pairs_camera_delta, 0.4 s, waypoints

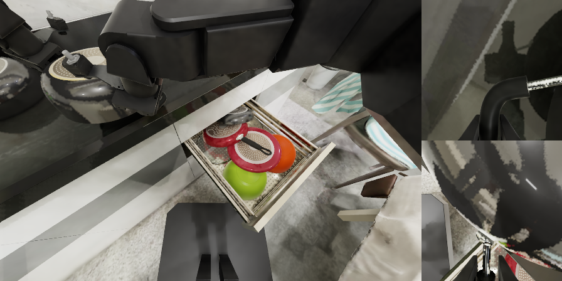R -159 -75 320, -36 29 88, 8 -94 34, 16. L -425 -188 396, -5 32 95, 93 36 -7, 15. Base. Camera 323, 0 -50 -87

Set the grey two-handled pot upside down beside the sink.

R: position x=+0 y=+0 z=+0 grip=-16 | L: grip=-15 | base forward=-5 left=+7 turn_left=+2.3
